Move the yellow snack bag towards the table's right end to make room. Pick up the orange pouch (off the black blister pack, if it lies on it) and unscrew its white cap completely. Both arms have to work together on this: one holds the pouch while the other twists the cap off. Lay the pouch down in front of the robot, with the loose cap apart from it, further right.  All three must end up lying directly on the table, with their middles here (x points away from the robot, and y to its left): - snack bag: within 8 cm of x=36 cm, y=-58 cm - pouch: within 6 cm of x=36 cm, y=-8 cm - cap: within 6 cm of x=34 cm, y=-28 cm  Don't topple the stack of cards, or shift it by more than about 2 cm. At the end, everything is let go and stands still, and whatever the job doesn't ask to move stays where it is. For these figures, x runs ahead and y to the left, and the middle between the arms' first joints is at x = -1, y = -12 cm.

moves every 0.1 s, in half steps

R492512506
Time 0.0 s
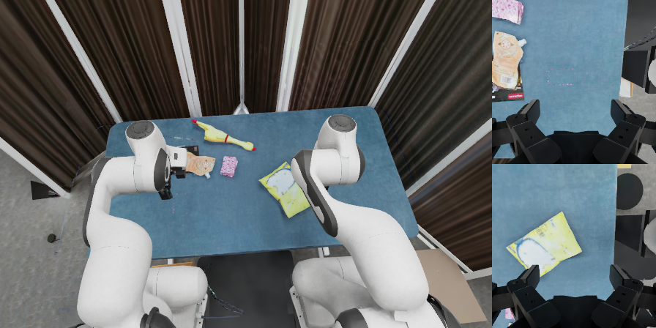C562 R560741360502600499504499400085e565655243 L434740357501600501505501400085e441655238

R484522513
R467544524
R452568534
R447578537
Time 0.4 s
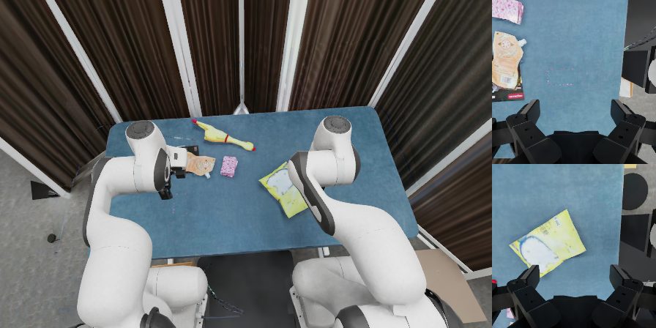C562 R557744362503600501505501400085e565654246 L434740357501600501505501400085e441655238

R441586538
R440588541
R439588543496502502500
R439590543
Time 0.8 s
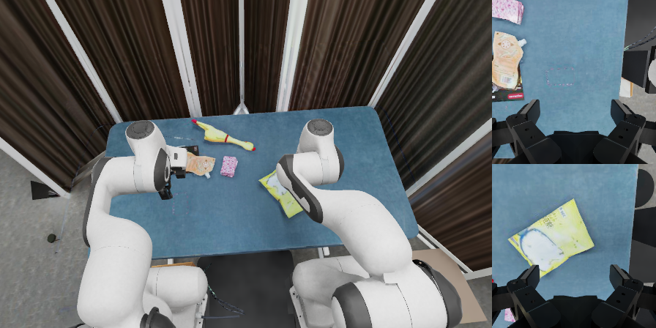C562 R549755368503600501506501400085e564650257 L434740357501600501505501400085e441655238

R437590543
R437588543497504504500
R437586544497504504500
R437586547497504504500
